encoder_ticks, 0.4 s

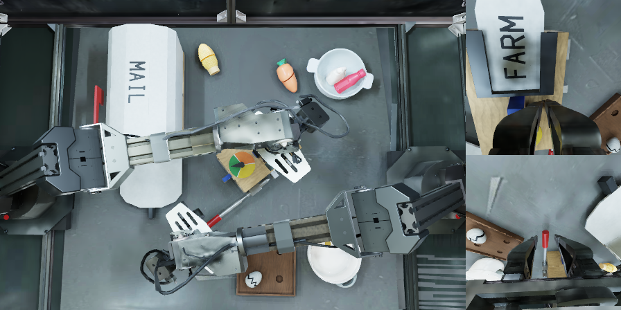R joints 10 47 -36 -4 84 -26, -82 53 49, 9 -9 -99, 79 62 1, 35. L joints 10 46 -45 -8 88 -31, 64 -82 108, -12 -5 -99, -76 -63 13, 0. Camera -8 0 851, 11 -1 -99, 0 -100 1
2165,2578,1644,2003,3006,1752,35,2165,2569,1534,1959,3044,1699,0

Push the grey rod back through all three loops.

2165,2590,1644,2003,3007,1753,34,2158,2568,1539,1960,3041,1697,0
